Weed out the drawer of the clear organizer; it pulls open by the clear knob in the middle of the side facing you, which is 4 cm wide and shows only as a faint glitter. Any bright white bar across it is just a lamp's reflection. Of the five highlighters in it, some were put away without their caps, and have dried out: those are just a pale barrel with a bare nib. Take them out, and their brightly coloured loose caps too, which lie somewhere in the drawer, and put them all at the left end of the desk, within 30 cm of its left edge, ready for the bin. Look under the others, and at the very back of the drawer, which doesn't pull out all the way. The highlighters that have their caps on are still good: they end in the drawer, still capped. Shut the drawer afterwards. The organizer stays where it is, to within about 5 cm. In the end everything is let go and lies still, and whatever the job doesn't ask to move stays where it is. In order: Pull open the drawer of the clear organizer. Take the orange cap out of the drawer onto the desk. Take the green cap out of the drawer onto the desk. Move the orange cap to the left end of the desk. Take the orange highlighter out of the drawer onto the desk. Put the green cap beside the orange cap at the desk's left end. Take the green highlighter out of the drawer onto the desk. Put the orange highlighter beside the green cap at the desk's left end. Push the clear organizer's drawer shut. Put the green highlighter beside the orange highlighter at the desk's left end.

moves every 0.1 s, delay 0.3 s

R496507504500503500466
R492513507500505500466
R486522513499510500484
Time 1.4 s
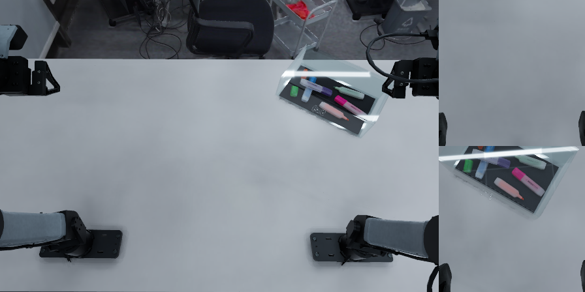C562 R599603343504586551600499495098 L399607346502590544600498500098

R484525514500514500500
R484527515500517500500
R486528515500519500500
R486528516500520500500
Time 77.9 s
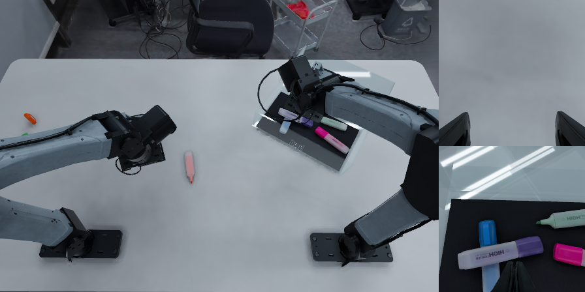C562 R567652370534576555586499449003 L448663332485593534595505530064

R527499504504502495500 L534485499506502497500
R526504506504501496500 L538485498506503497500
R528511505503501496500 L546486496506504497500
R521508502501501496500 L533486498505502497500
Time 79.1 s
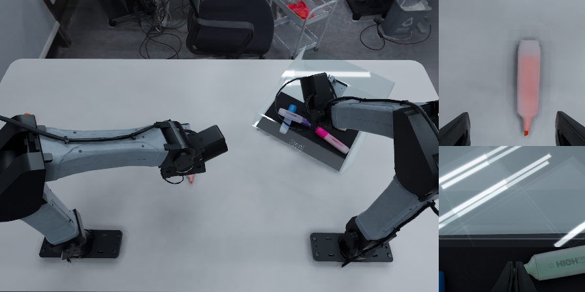C562 R582669377539571559584500445003 L474666328489593536598505519064

R510504505 L502495501504500499500
R510504505 L502493501504500499500
R510504504 L501493500504500499500
R509503504 L501493500504500499500
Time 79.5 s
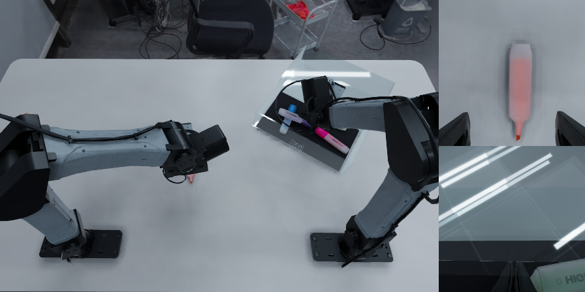C562 R584674379539571559584499446003 L476666329490592537598503519064

R510502504 L501493500504500499500
R510503504 L501493500504500499500
R509501504 L501493500504500499500
R508500502 L501493500504500499500
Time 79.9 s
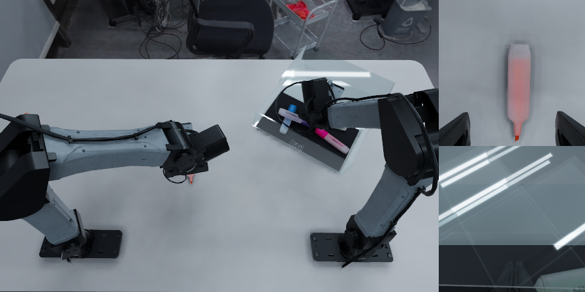C562 R585677380539571559584499446003 L476666329490592537598503519064

R508499501 L501494500503500499500
R508499501 L501494500
R508498501 L501494500
R508498500 L501494500
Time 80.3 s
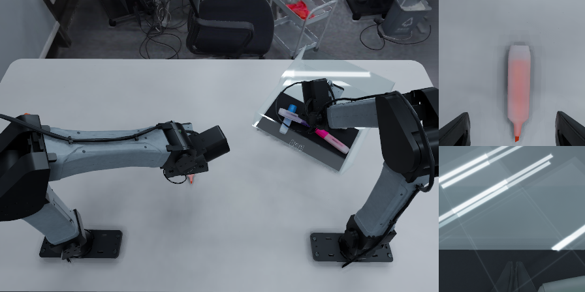C562 R585678381539571559584499446003 L476666329490592539598503519064

R508498501 L501494500
R508498501 L501494500
R508498501 L501494500
R508498501 L501494500
R508498501 L501495500
R506498501 L501496499
R503497501 L500499499
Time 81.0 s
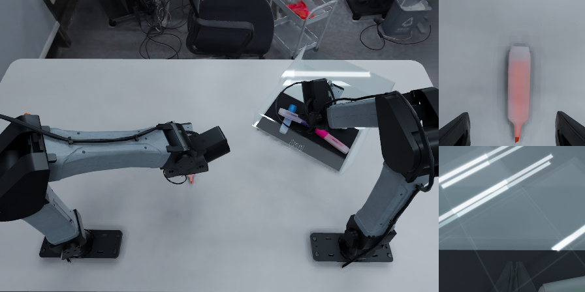C562 R585678381539571559584499446003 L476666329490591539598503519064

R501497501
R501497501
R501497501
R501497501
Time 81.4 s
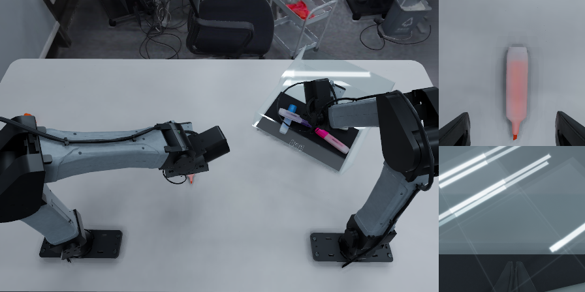C562 R587678381540571558584498446003 L476665329491591540598502519064

R501497501
R501497501
R501497501
R501497501
R500497501
R500497501
R500497501
R500497501
R500497501
R498494505503501500500
R496490508504501500500
R494487508504503501500
R493486506504505501500
R494489499504511503500
R492491492503515504500
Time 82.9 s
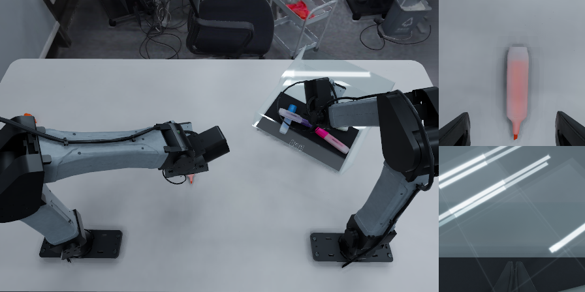C562 R587677382540571558584497445003 L476665329491591540598501519064

R491492488502517505500
R492491488503519506500
R493491488504520507500
R493492488504520508500
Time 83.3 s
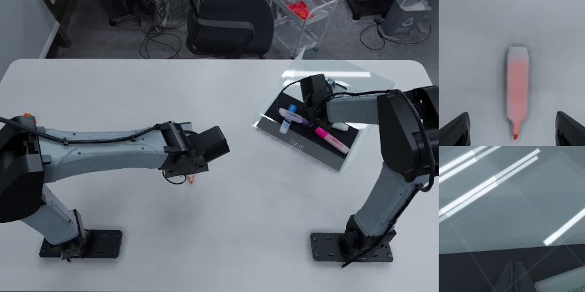C562 R587676379545573551578495438003 L476665329491591540598501519064

R492493487504520508500
R492493487505519508500
R492489491505517507500
R493483494505514507500
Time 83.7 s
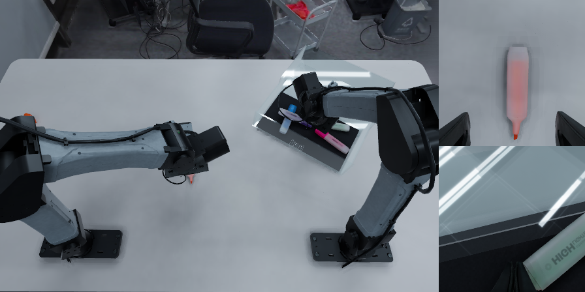C562 R586675371550579536564494424003 L476665329491591540598501519064

R493475499506510506500
R494469501506506506500
R498469500504504506540
R502472497503504507540
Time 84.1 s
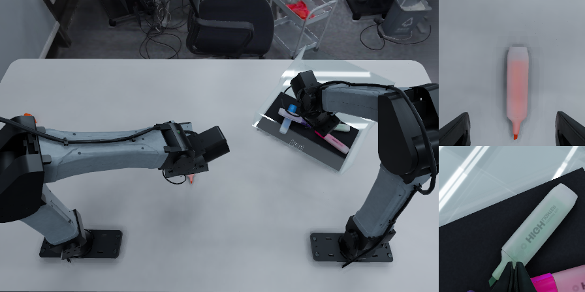C562 R586673367552581528554494416003 L476665329491591540598501519064

R504478494501503507532
R507480493500503506514
R504485496501502505507
R501488499502501505500
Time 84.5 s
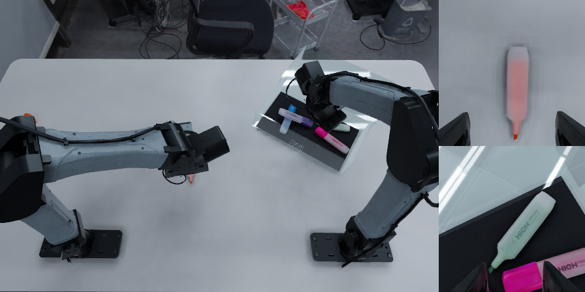C562 R587665365551582525551496414046 L476665329491591540598501519064

R498492501502500504500
R497494502502500503500
R496495503
R496495503
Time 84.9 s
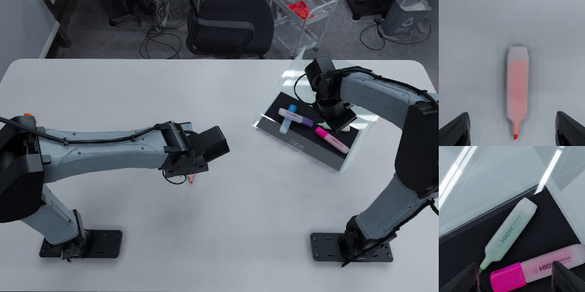C562 R590661362549584523548496412056 L476665329491591540598501519064

R496495503
R496495503
R497495502
R497496502
R498498501
hold
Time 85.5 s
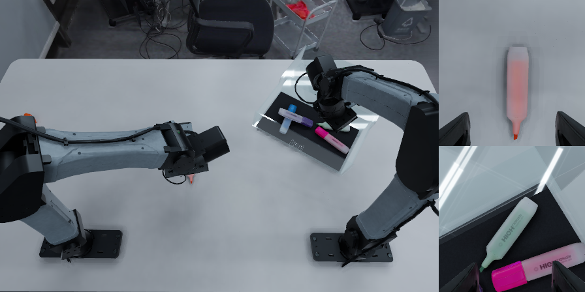C562 R589660363547585523548498412056 L476665329491591540598501519064

hold
hold
R501505501501497499527 L501505502
R502510501501495498527 L501510504500501500500
R506523500501489496512 L501521508500503500500
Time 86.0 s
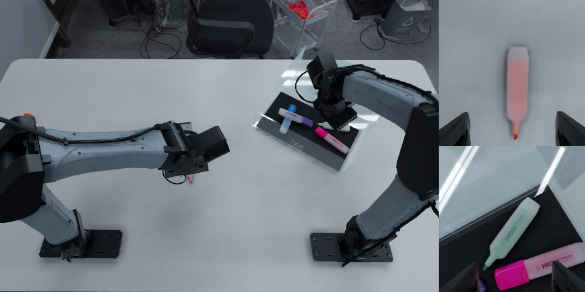C562 R589660363547585524548498412056 L476665329491591540598501519064

R510534497500485493500 L499529510499504502500
R511531493497486493500 L496528507498504504500
R512527491495488492500 L493529506497502506500
R511522495497490493500 L493528506497502505500
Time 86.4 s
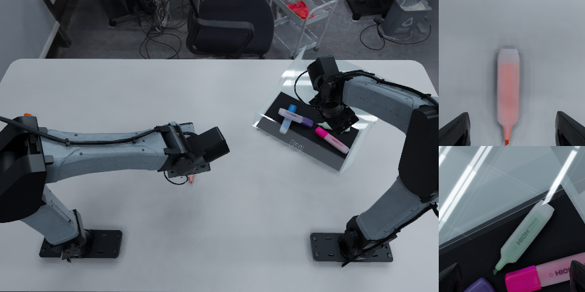C562 R589663366545583533553505415082 L478667330496591542598497517064

R510521496497492494500 L494527506497501504500
R510519494496494495500 L493524504497501504500
R508519494496496495500 L494521503497501504500
R508520493495497496500 L494518503497500504500
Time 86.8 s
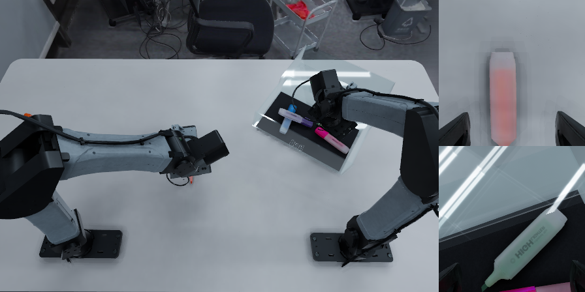C562 R591670367545580540563503423082 L478674332496590543599497515064

R507522493495497496500 L494518503497500504500
R508524493495498497500 L494518503497500503500
R507526492494498497500 L494517503497500503500
R507524491494499497500 L493515502497500504500
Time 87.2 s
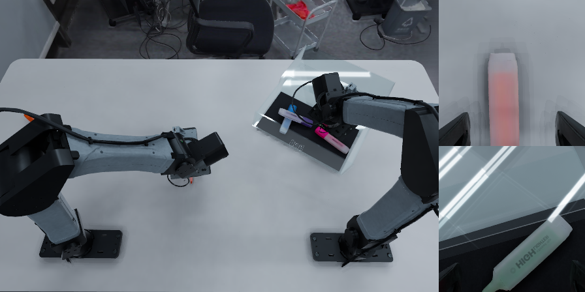C562 R592671368544579543566504425082 L478676333496590543599498514064

R506523491494499497500 L494514501497500504500
R505521491494499498500 L494513501497500503500
R505520490494499498500 L494513501497500503500
R504519490494499498500 L495512501497500503500
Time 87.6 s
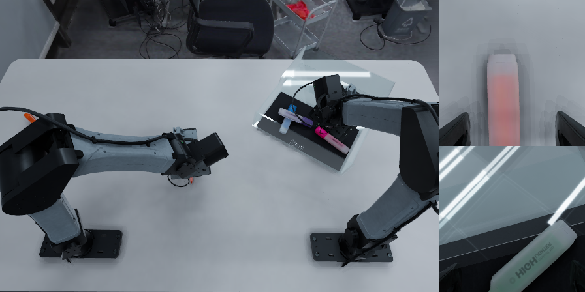C562 R593673369545578543567503426082 L478677333496590543599498514064

R504519490494500498500 L495511502497500503500
R504518490495500498500 L495511502497500503500
R503518490495500498500 L495511502497500503500
R503517490495500498500 L495511502497500503500
